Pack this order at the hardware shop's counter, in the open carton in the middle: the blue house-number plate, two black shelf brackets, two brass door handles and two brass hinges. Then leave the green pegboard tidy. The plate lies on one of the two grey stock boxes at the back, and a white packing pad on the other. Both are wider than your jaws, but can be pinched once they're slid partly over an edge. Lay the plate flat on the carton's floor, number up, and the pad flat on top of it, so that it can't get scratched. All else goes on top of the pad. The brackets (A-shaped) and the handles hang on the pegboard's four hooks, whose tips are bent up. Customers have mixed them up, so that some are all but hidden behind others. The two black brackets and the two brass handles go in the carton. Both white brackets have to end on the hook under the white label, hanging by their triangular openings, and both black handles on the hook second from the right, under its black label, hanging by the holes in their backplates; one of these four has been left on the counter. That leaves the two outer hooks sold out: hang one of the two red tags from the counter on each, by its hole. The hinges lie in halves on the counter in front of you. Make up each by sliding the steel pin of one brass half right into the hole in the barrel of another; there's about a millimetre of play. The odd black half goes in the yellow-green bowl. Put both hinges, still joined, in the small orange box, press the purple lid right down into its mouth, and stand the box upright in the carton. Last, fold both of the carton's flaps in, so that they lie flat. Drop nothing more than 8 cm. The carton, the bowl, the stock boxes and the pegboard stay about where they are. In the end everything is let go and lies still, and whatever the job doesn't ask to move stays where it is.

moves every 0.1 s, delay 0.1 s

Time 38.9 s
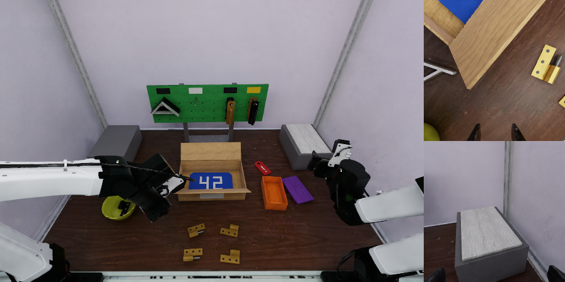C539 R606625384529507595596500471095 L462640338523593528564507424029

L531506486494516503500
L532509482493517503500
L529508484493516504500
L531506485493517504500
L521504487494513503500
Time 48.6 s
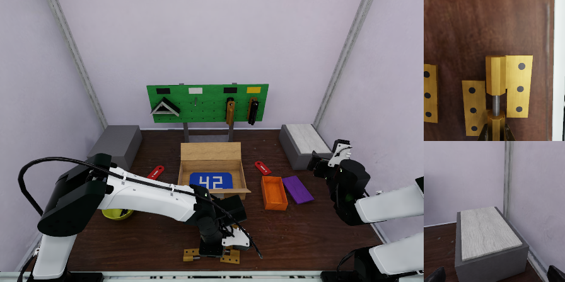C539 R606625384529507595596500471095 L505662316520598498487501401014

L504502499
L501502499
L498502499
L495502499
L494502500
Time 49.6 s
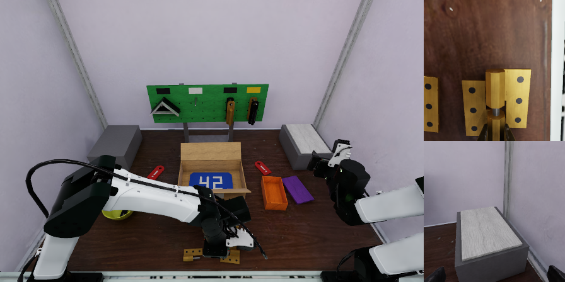C539 R606625384529507595596500471095 L508662316521598498488501401015

L498502501
L498502501
L498502500
L498501500
L498501500
L498501500
L498501500
L498501500
L498501500
L499501500
L503501499
L506501498
L509501498
L508501499
L509501498
L509501498
L512501497
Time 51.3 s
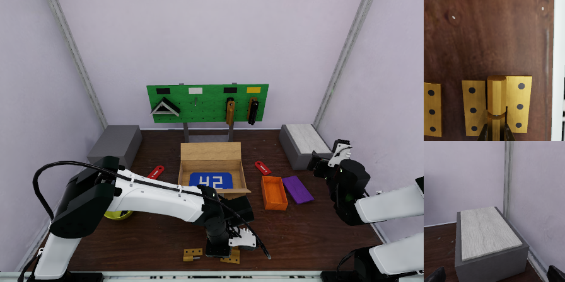C539 R606625384529507595596500471095 L509662316520598499488501401015

L511501497
L508501497
L505501497
L504501497
L504501497
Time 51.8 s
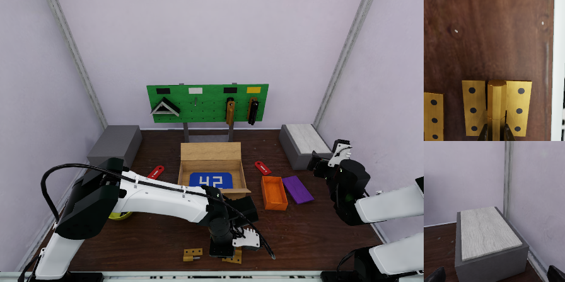C539 R606625384529507595596500471095 L512662316519598499488501401015

L503501498
L502501498
L501501498
L501501498
L500501499
L500501498
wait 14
R503503514495499503500 L500500500
R507506529490497506500 L500498500
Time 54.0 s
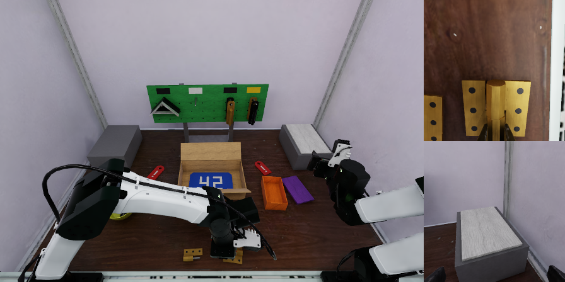C539 R606625384529507595596500471095 L512662316520598499488501401015

R507507532489497507500 L500497500
R508511538485496509500 L501497500
R505520537481494511500 L501497500
R504520533483495510500 L501497500
R505520534482495511500 L501497501501500500514
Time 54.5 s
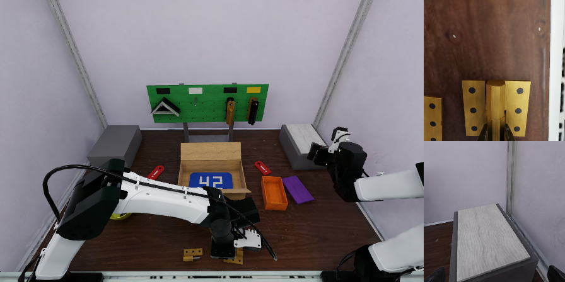C539 R609625397526519594596504472095 L513662315520598499488501401015

R504523535481494511500 L501497501501500500510
R505520531483495510500 L500497501501500500509
R506518533483495511500 L501492502
R506520532481495512500 L502487502
R505517529483496511500 L502486502
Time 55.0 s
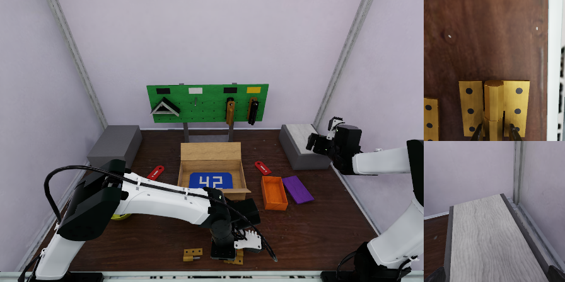C539 R611630410519538590597510476095 L512662315518598498488501401024

R506517530483496511500 L504472504
R505519527482496511500 L504459505501499497500
R505518527483496510500 L504453505501499496500
R506517526483496510500 L490455511502496496500
R506517522483496510500 L475458517502494496500
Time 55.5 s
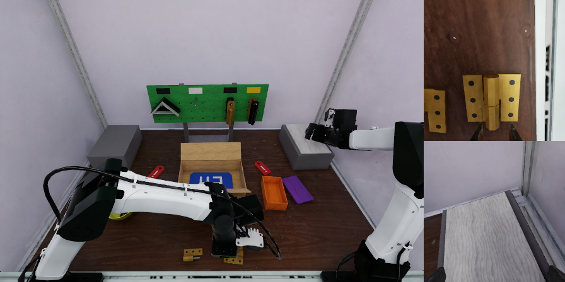C539 R614633424510554584596516478095 L512657314516599497487499401024

R506516523483497511500 L464458522502492495500
R505515516486498509500 L469464522502492495500
R502514505489498507500 L469468525503492495500
R500512495491499505500 L468472524503492496500
R500507495494499504500 L462473524502492497500
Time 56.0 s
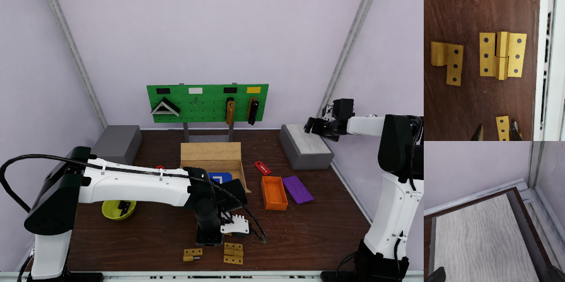C539 R616637432503565576596520478095 L501648318516599498493499400024

R501502498497500503500 L470472523503493495500
R502500500 L470471524503493495500
R503500501 L466473522503493496500
R503500501 L460474523503493497500
R502500501 L465476520503494497500
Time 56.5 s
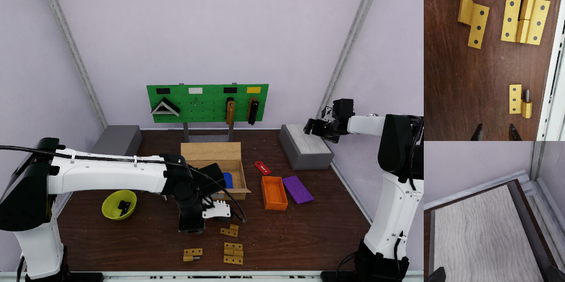C539 R615638431502568573595521478095 L489642325517599500503499400024

L466475520503494496500
L464476519503495497500
L458476521503494497500
L465478519503495498500
L464478518503495498500
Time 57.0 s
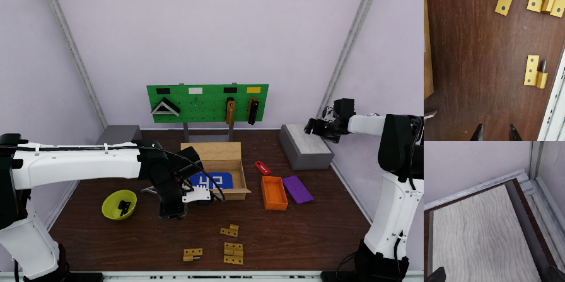C539 R616638430501569573595522478095 L475636332518598502512500401024

L463479517502495498500
L457479519502494498500
L463480516503495498500
L463480515503496498500
L462481514502496499500
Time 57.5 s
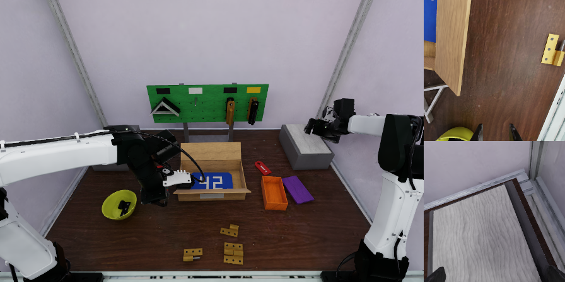C539 R616638430501569573595522478095 L463630339518598504521500402024

L457481517502495499500
L462482514502496499500
L467483511503497499500
L473484509503498499500
L475484509503498499500
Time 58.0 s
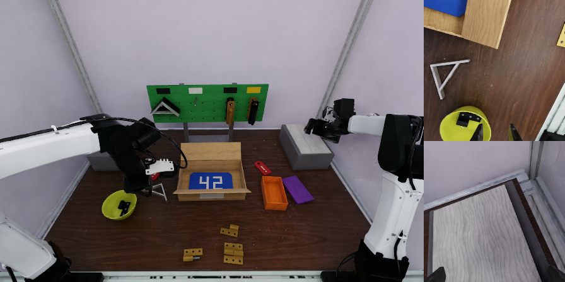C539 R616638430501569573595522478095 L450625344517598504528499404024

L478484509504498498500
L482483508504499498500
L486483508505499497500
L488483508505499497500
L489484508505499497500
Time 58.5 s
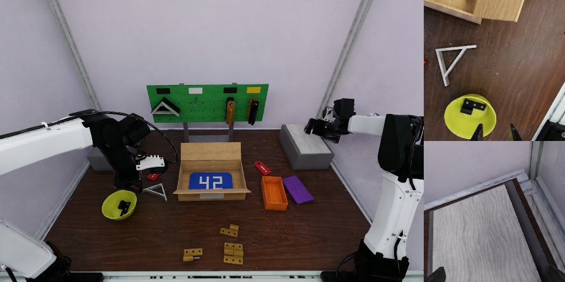C539 R616638430501569573595522478095 L443624346516599503531498405024

L489483509506499497500
L489483509506499497500
L491484508506499497500
L494485506506500497500
L496486505506500497500
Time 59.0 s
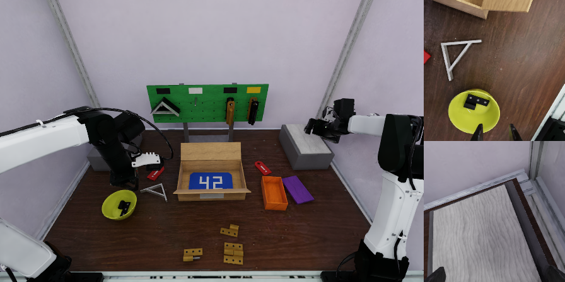C539 R616638431501569573595522478095 L440623348516599503533498406024

L497486505506500497500
L497486505506500497500
L497487505505500497500
L497488504505500497500
L498493503503500498500
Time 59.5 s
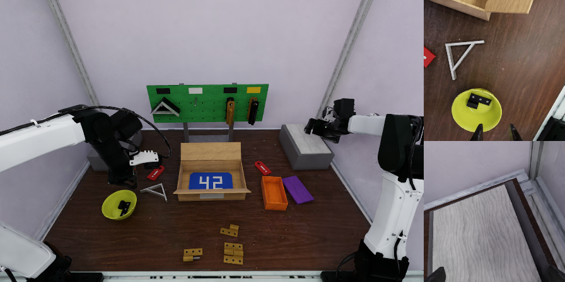C539 R616638431501569573595522478095 L440621348518598506532500405024

L500498502
hold
L501502501
L500502501
L500502500
L500502500
L500502500
L500502500
hold
